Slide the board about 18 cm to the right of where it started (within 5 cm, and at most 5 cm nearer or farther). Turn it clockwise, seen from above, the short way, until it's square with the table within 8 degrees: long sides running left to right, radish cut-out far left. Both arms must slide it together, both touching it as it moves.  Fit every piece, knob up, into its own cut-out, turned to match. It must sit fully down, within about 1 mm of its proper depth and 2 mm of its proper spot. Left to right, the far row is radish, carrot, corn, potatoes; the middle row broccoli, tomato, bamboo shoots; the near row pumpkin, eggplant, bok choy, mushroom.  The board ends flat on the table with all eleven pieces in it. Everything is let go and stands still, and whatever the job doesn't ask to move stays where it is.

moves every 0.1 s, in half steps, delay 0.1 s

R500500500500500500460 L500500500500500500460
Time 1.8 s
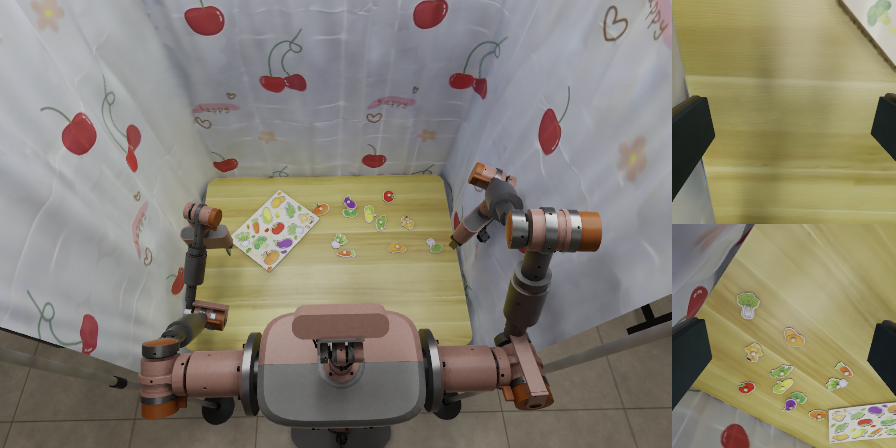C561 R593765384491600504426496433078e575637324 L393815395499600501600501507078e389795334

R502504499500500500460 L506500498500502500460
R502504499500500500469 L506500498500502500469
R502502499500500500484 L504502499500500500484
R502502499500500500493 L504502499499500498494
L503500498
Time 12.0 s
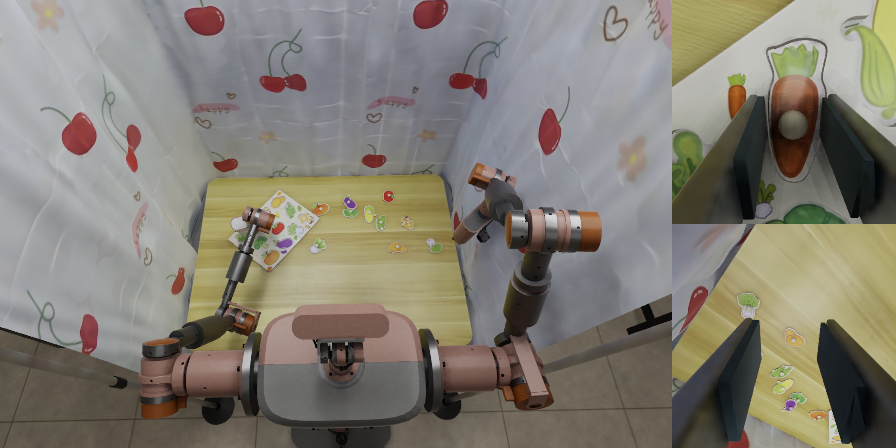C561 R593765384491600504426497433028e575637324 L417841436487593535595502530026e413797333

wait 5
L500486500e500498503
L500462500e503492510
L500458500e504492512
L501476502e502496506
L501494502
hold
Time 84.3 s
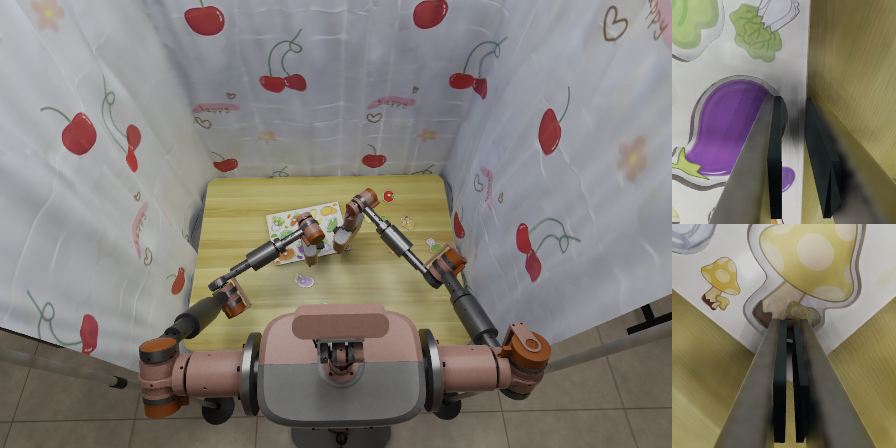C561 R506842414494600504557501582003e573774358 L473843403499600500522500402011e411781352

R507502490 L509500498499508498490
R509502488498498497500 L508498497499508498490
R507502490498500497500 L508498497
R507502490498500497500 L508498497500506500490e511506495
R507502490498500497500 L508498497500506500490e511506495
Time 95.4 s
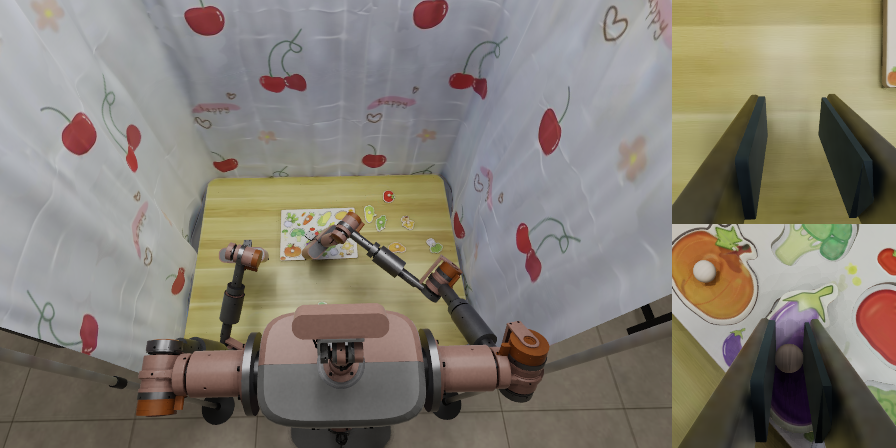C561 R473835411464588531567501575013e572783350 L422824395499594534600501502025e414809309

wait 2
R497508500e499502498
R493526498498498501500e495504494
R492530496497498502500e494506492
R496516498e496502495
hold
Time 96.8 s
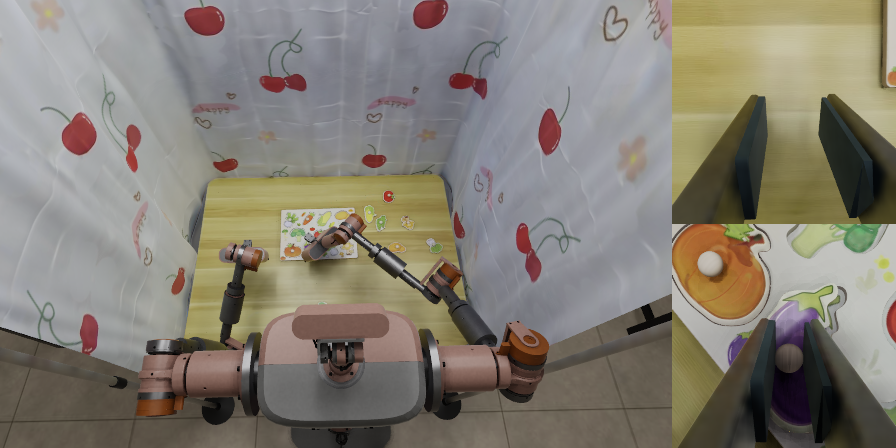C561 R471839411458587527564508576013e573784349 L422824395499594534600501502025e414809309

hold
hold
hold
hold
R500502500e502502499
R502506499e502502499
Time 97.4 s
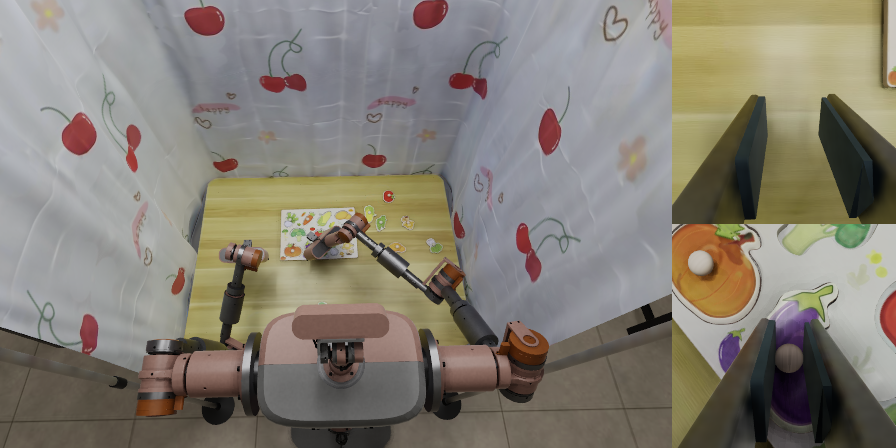C561 R472840411456586526564510576013e574785349 L422824395499594534600501502025e414809309

R503508498e502502499
R502506499e502502499
hold
hold
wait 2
R500500500500498500514
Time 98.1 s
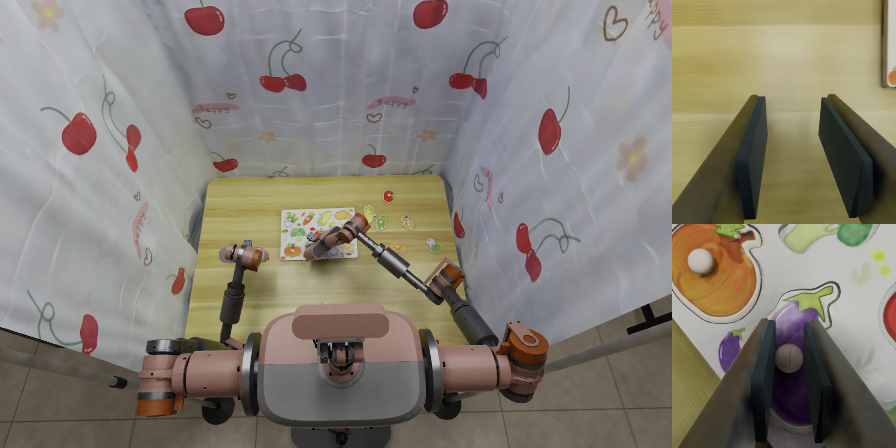C561 R472840411456586526564510576013e575785349 L422824395499594534600501502025e414809309

R499500498500498500514
hold
hold
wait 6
R500486500e501496504
R501464502e503490510
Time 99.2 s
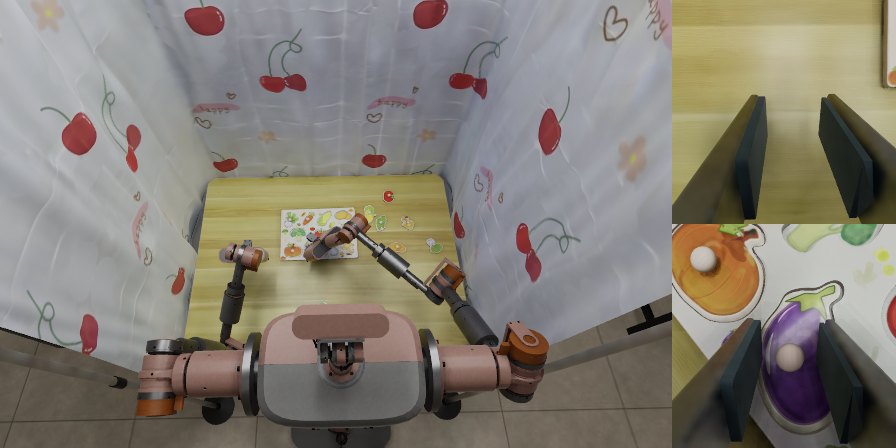C561 R472840411455586525563510577027e575785349 L422824395499594534600501502025e414809309

R501458502e501490512
R501476502e500494507
R500494500
hold
hold
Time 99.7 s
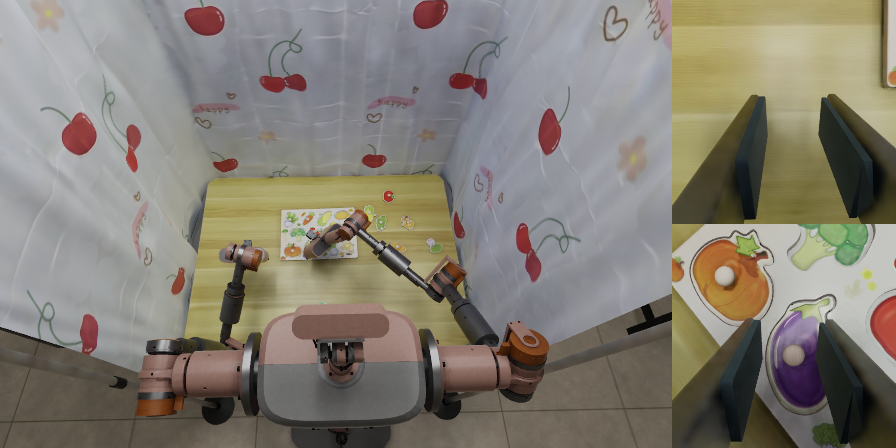C561 R472834411455586525563510577027e575784350 L422824395499594534600501502025e414809309

hold
R504496509500502500500e499500498
R516488533503510500500e496504495
R536480563506520501500e496508488
R562474588508530501500e495512484
R589476601508538501500e496516481
R616484604504544499500e495516479
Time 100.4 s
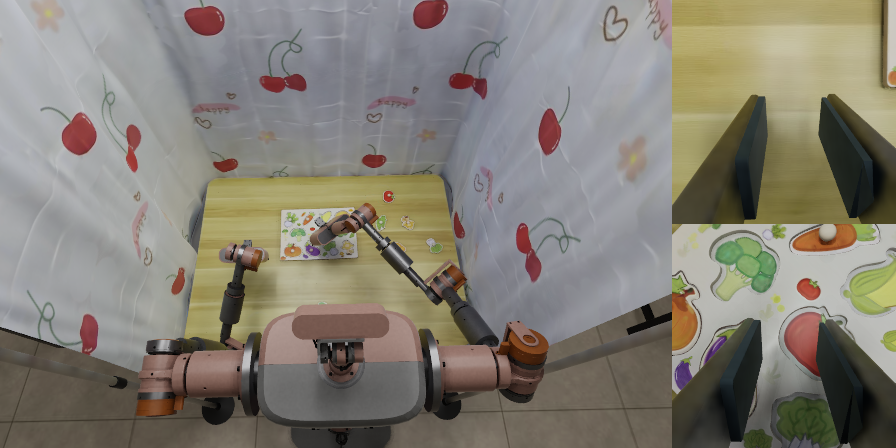C561 R482830426461584537575507566027e574785348 L422824395499594534600501502025e414809309

R639498599502546496500e495514479
R653512584498546494500e495514479
R653522564495544494500e496512481
R640528542494540495500e498512484
R614528523494530495500e501510487
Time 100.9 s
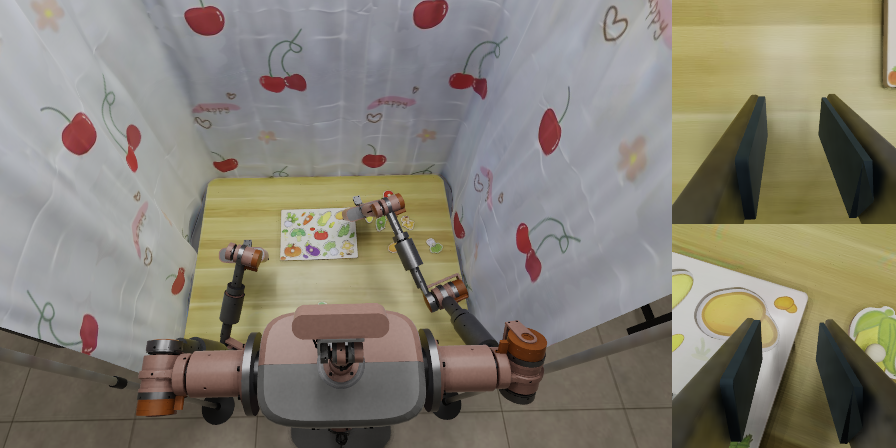C561 R520831448483586549595502530027e573789343 L422824395499594534600501502025e414809309

R569518509496518498500e500506490
R527508503499508498500e499504496
R504502499
hold
hold
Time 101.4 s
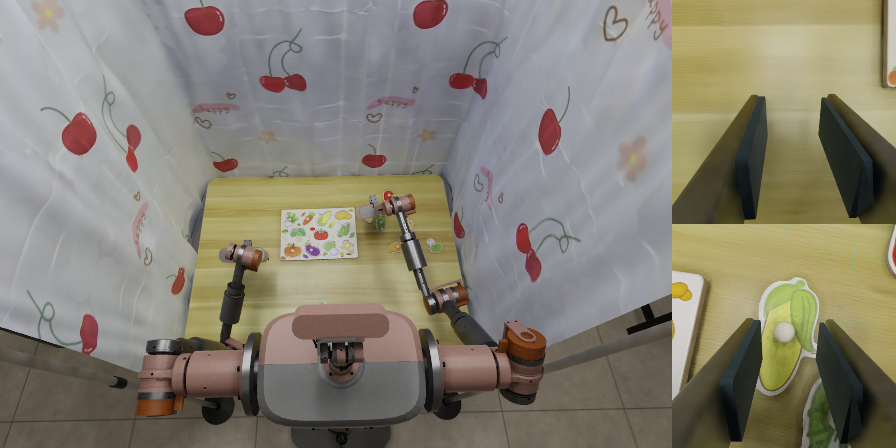C561 R532835450491587548598500519027e573790342 L422824395499594534600501502025e414809309

hold
R497512510e498496504
R491534524501498502500e490488510
R488540524e489488508
R493522510e495492506
R498504501
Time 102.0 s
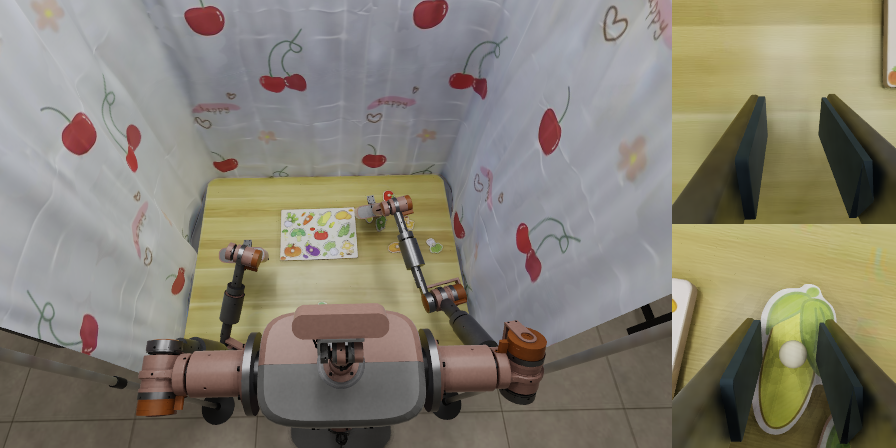C561 R530841453490587548598501520027e572788343 L422824395499594534600501502025e414809309

R500498503
hold
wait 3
R502502499e499502498
R503506498500502500500e499502498
R503508498e499500498
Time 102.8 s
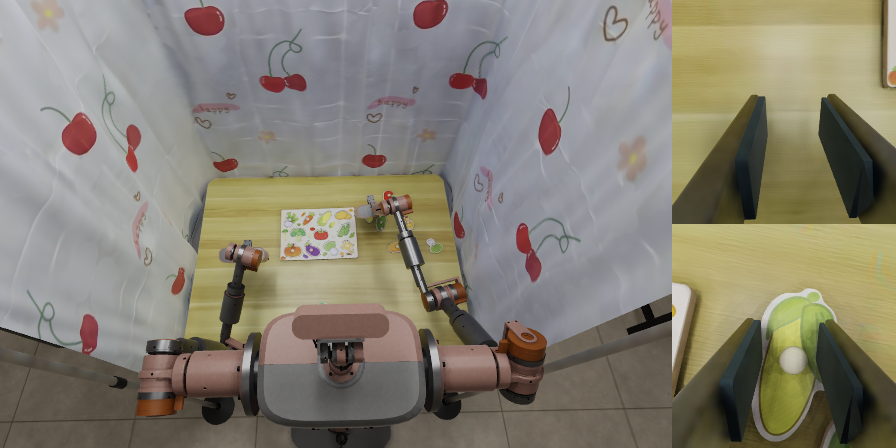C561 R530841454490587548598501520027e571788343 L422824395499594534600501502025e414809309

R502506499e498500501
R502502499
hold
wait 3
R500500500497500500483
R500500500497500500483
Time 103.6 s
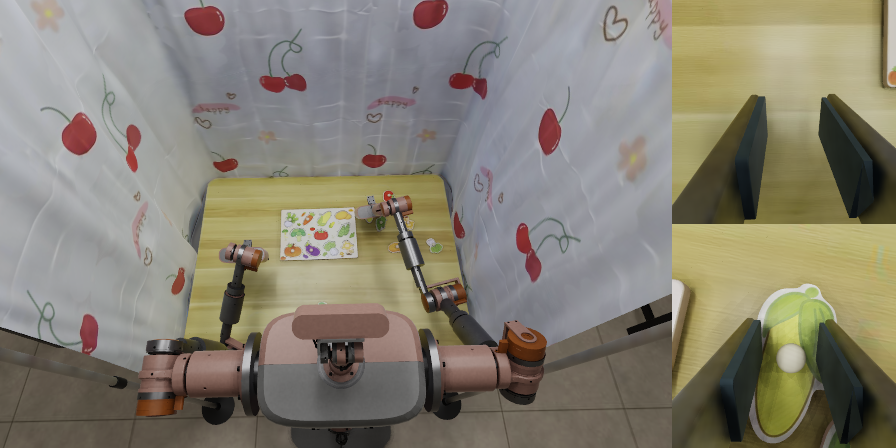C561 R531842454490587548598500519021e571788343 L422824395499594534600501502025e414809309

R500500500500500500494
hold
hold
hold
R500500500500500500506
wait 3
R498474501e498496504
R500426500e497488512
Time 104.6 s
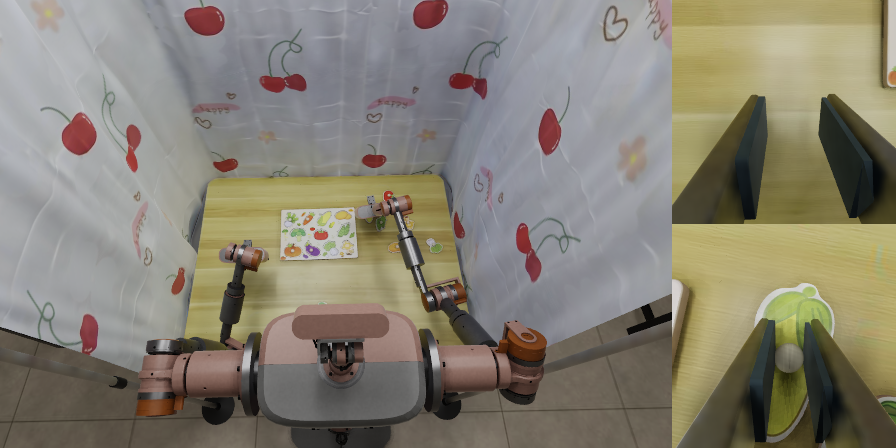C561 R531842454490587548598501519013e571788343 L422824395499594534600501502025e414809309

R501416502e495486514
R500454503e496492508
R498488501
hold
hold
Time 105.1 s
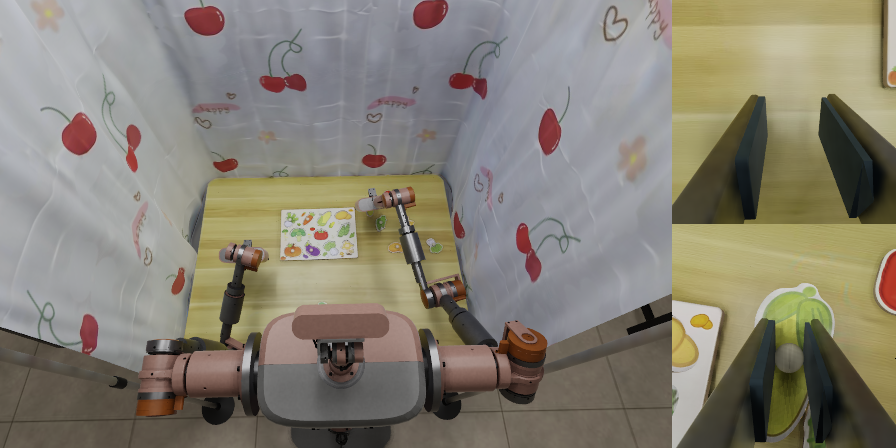C561 R531829454490587548598501519013e571787344 L422824395499594534600501502025e414809309

hold
R488504487500494500500e501506494
R453514450500474497500e504524475
R408526399499450496500e506542451
R369534345498432497500e508554430
R347534298499418498500e510560416
R343528263500412503500e513558409
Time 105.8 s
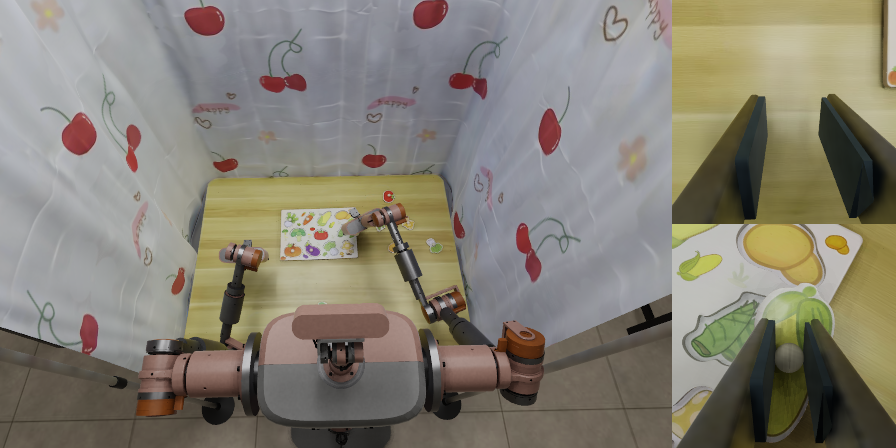C561 R510834429474588541582498557013e572795334 L422824395499594534600501502025e414809309

R362520254498416507500e512548412
R396510284498430507500e508536427
R439504359498458504500e506520454
R479502444498484501500e503508483
R496502488
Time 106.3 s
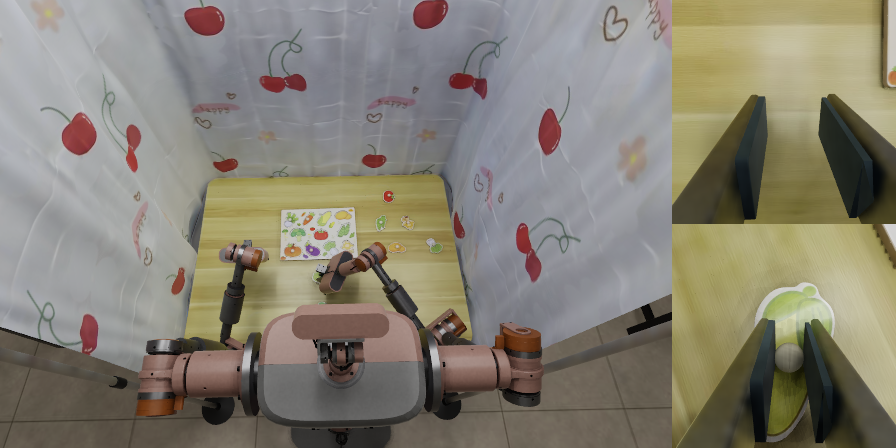C561 R482838380453587517536501593013e574805316 L422824395499594534600501502025e414809309

hold
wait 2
R500508500e504502499
R499526498e512504499
R500530497e512504499
R500518497e506502498
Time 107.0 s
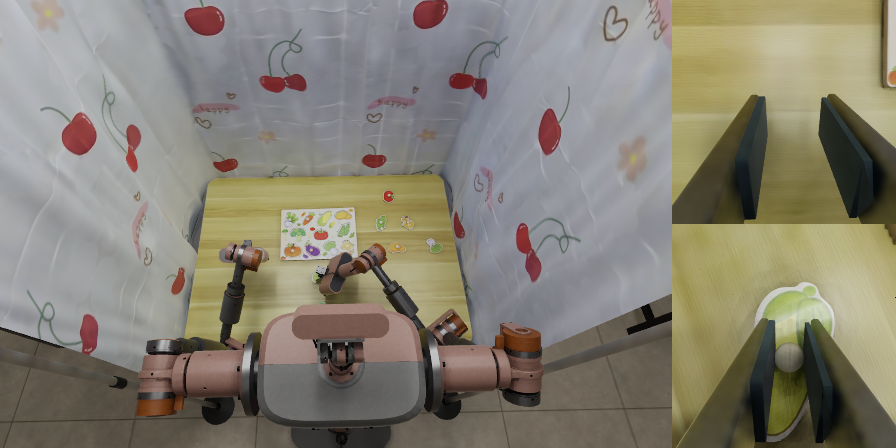C561 R482839380453586518536500593013e575805316 L422824395499594534600501502025e414809309

R502506499
hold
hold
hold
R500500500500500500514
R500500500500500500514
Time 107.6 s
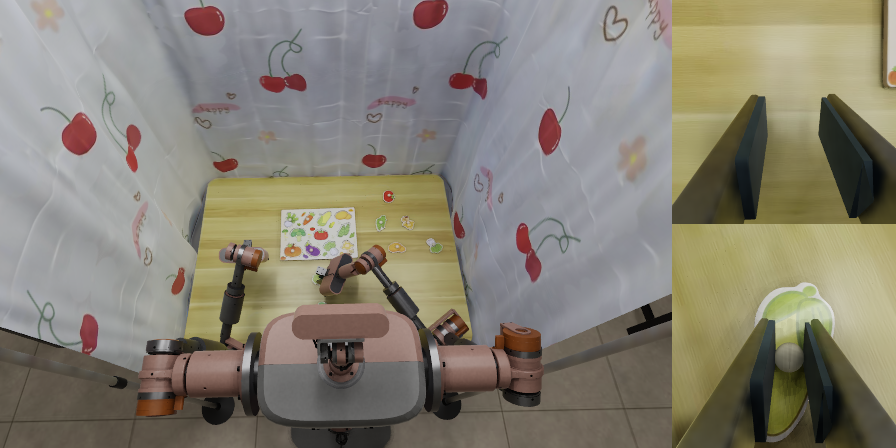C561 R482841380453586518536500593018e576805316 L422824395499594534600501502025e414809309

hold
hold
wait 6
R500486500e496498505
R500464500e494494512
R500458500e492492513
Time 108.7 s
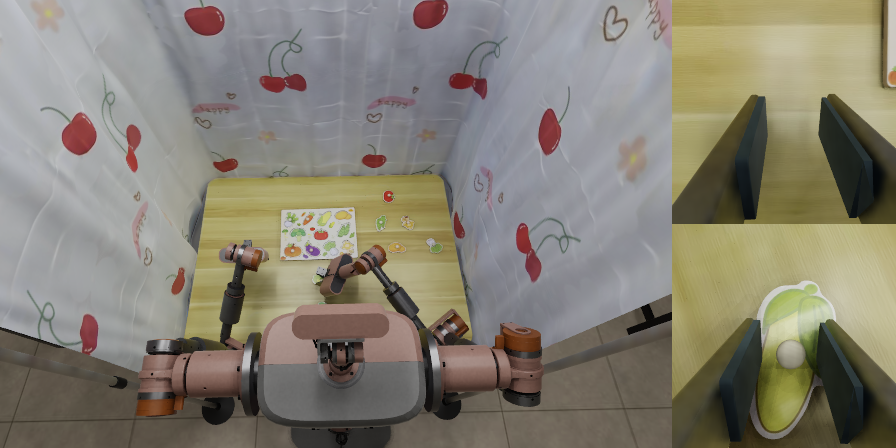C561 R483841379453587517535501594027e576805316 L422824395499594534600501502025e414809309

R498476501e495496506
R500494503
R500498500
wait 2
R515500527499508498500e499498506
R552500588499532496500e497490522
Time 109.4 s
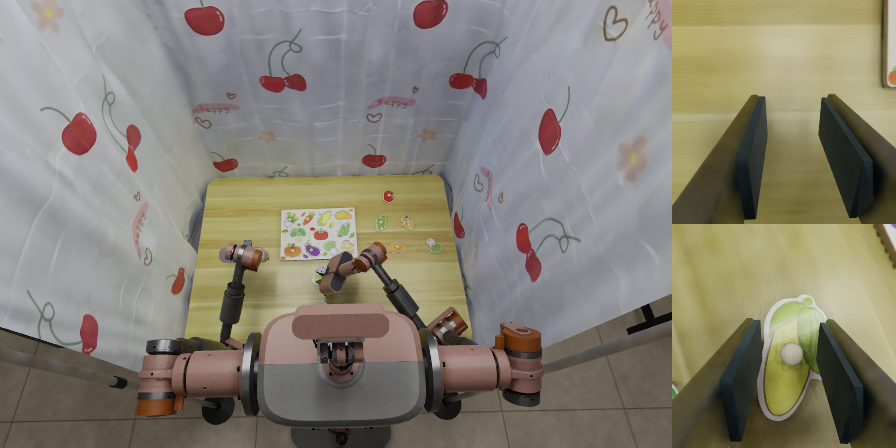C561 R483836380453587517536501593027e575804319 L422824395499594534600501502025e414809309

R603498658498558491500e496482538
R653494698497576490500e493472552
R685490702494588492500e494466559
R693490676491588494500e493462562
R679492636492578496500e494464556
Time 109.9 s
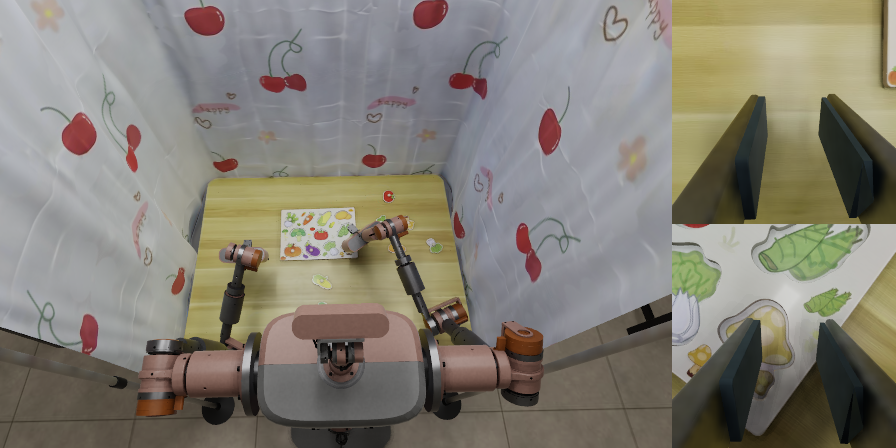C561 R517835422477590536584500554027e574799329 L422824395499594534600501502025e414809309

R641494590493560498500e498470544
R585496549494536499500e500480527
R533498518498514501500e500492510
R507500502
hold
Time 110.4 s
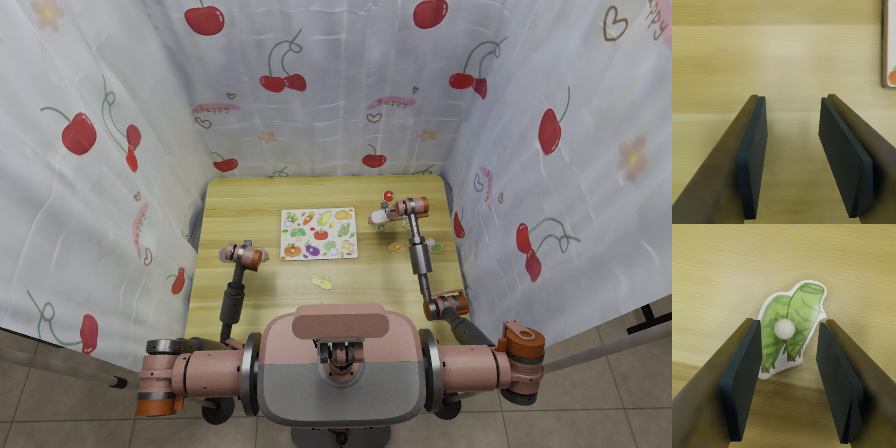C561 R543835439493592537598500519027e573793337 L422824395499594534600501502025e414809309

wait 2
R498514507e500498503
R493540520e498494507
R493546520e496494505
R497524510e498498504
R500506503
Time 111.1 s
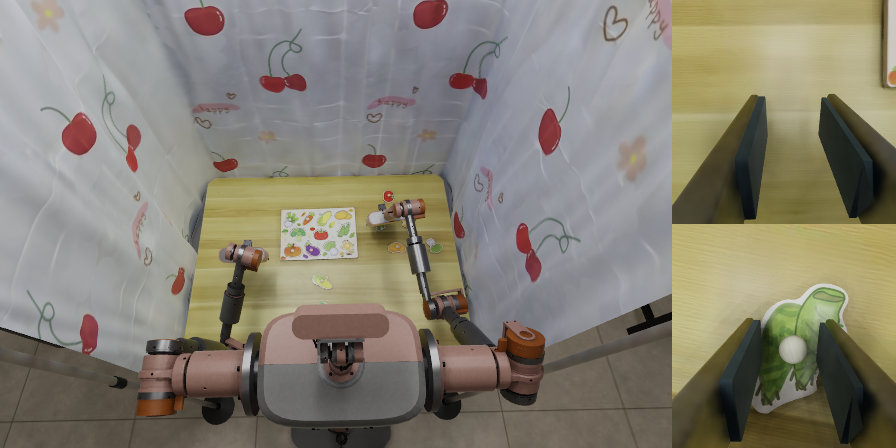C561 R542842441492593537598501519027e573792338 L422824395499594534600501502025e414809309

hold
hold
hold
hold
R500500500500500500483
R500500500500500500483
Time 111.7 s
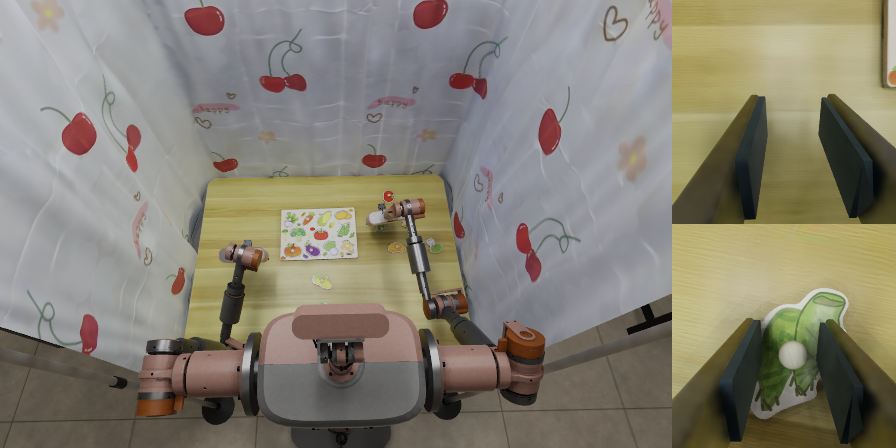C561 R542842442492592537598500519021e573792338 L422824395499594534600501502025e414809309

R500500500500500500494
hold
hold
hold
R500500500500500500507
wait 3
R500464503e497492510
R500396503e492476526
R500380503e491472532
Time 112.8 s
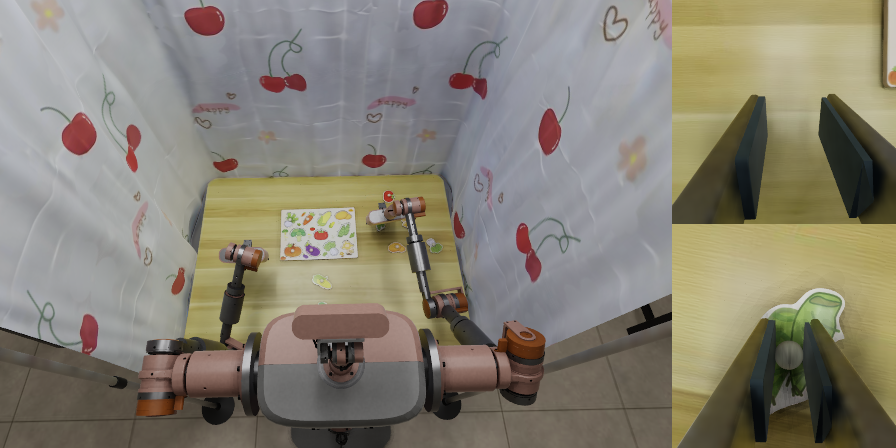C561 R542836441492593536598501519013e572791339 L422824395499594534600501502025e414809309

R500434503e495484516
R501484502
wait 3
R499502498e500500500
R499504496499494498500e500500500
R500506493498490497500e500500500
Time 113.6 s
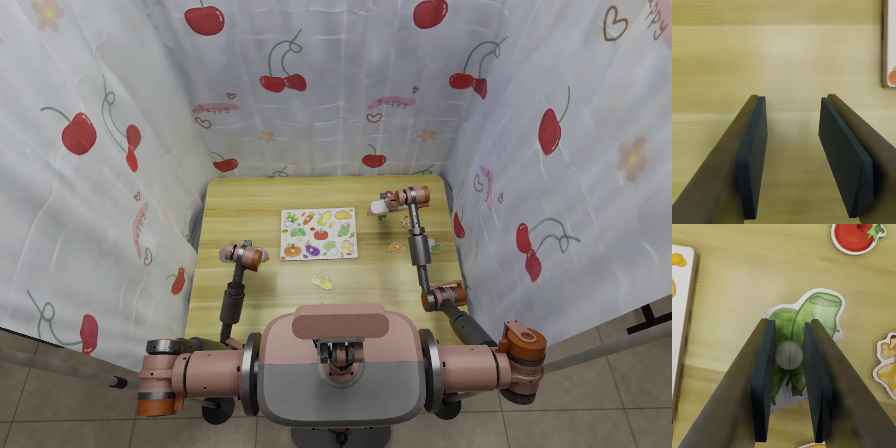C561 R542824442492592538598500520013e571788343 L422824395499594534600501502025e414809309

R497508490496486495500e500500500
R497510485495480494500e500500500
R496512481494476495500e500500500
R496514478492474493500e500500500
R495516476492470493500e500500500
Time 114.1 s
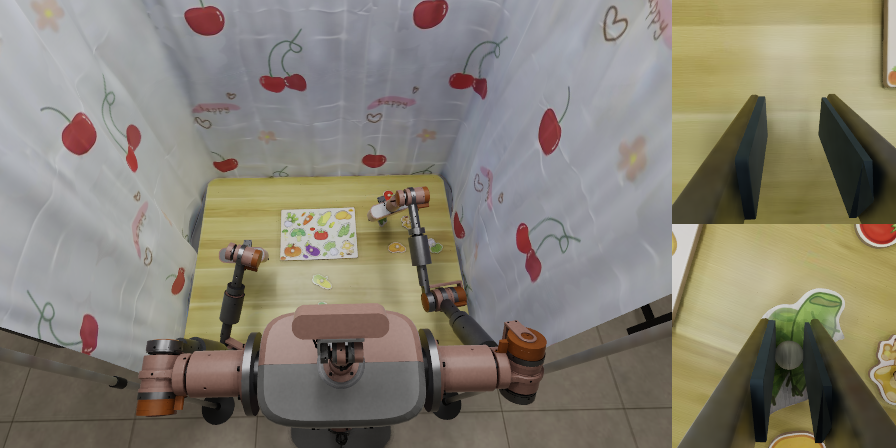C561 R541826439491594533593496537013e571788343 L422824395499594534600501502025e414809309

R494514475492466493500e502500499
R496516471491462494500e502500499
R495518469491458494500e502500499
R495516466491458494500e502502499
R494516465491456494500e502502499
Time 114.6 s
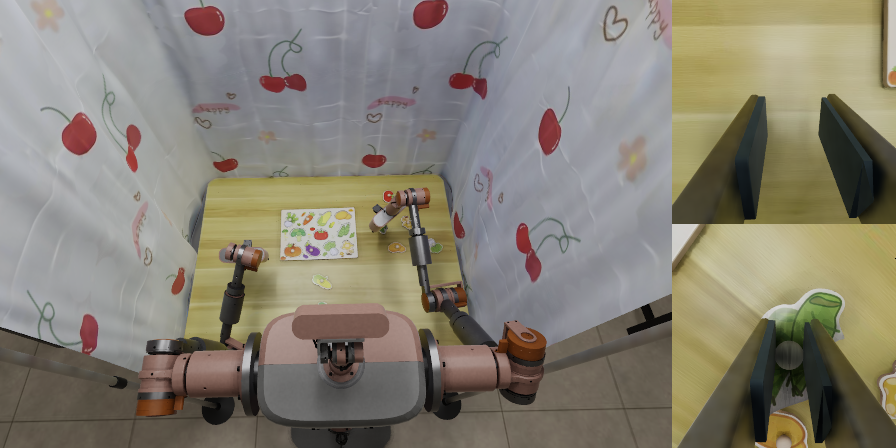C561 R540830431488597522572494569013e572788342 L422824395499594534600501502025e414809309

R494516465492454496500e502502499
R494516462490452497500e502502499
R494514462490450500500e500500500
R494512462491450502500e502502499
R493512460491450502500e502502499
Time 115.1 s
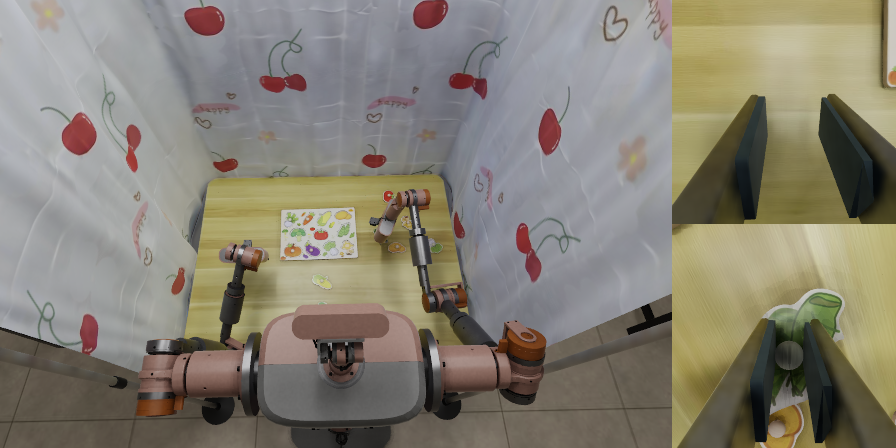C561 R538834421484599507533498594013e572789342 L422824395499594534600501502025e414809309

R493510460492450503500e502502499
R494508462494450505500e502502499
R496508461494450505500e502502499
R494508462493452508500e502502499
R496506464494454509500e502502499
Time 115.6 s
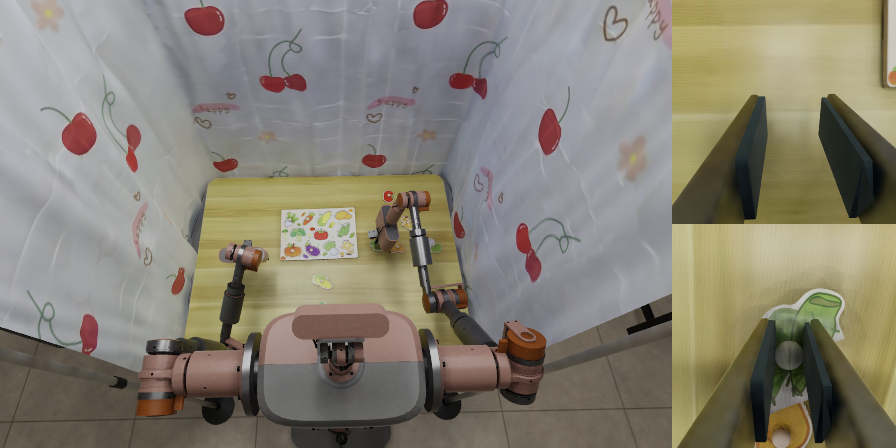C561 R537837411481598493484504599013e572789342 L422824395499594534600501502025e414809309

R497504465494456509500e502502499
R496502468494458509500e502500499
R496502471495462511500e502502499
R497500472497464510500e500502497
R498500474497466510500e500502497
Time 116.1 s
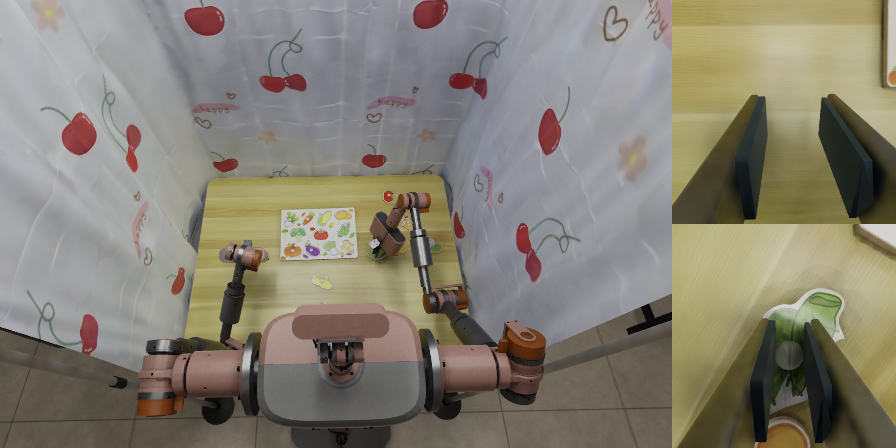C561 R536837403478596480445505583013e573789342 L422824395499594534600501502025e414809309

R498500477497472510500e502502499
R497500480497476510500e502502499
R500500483498478507500e500500500
R501500487499484506500e500500500
R498500491498490504500e500500500
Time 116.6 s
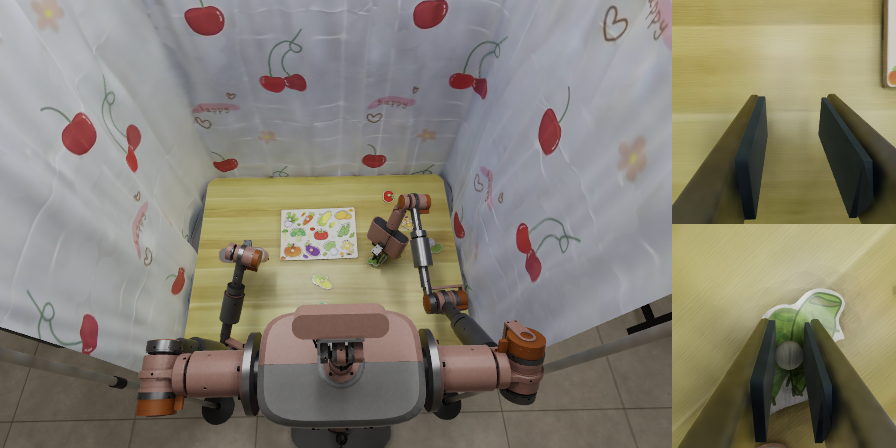C561 R535837397477593473426501567013e573790341 L422824395499594534600501502025e414809309

R498500494500494503500e500500500
Re500500500
hold
hold
hold
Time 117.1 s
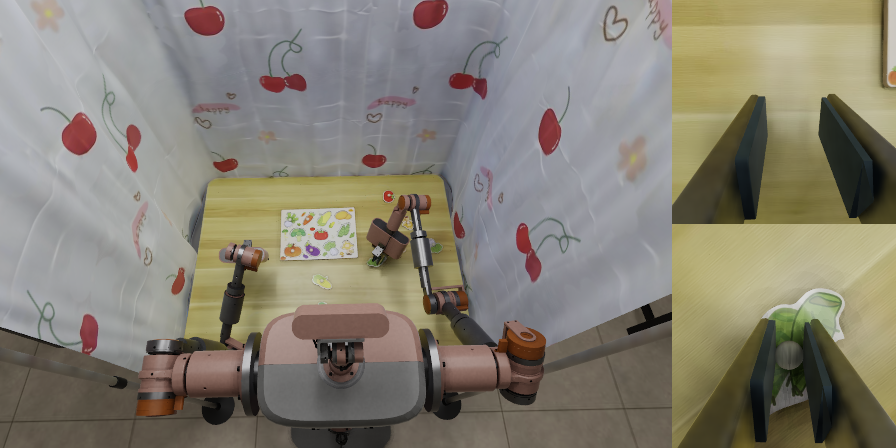C561 R535837396476593471423500564013e573790341 L422824395499594534600501502025e414809309

hold
R500508500e501500502
R500524500e503502498
R500528500e503504498
R500516500e502502499
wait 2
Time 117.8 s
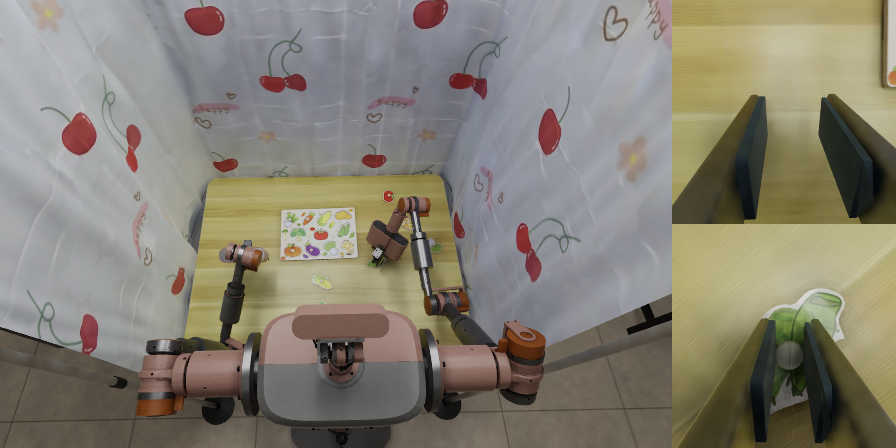C561 R535841396476593471423500564013e573790340 L422824395499594534600501502025e414809309

hold
hold
R500500500500500500514
R500500500499500498514
hold
hold
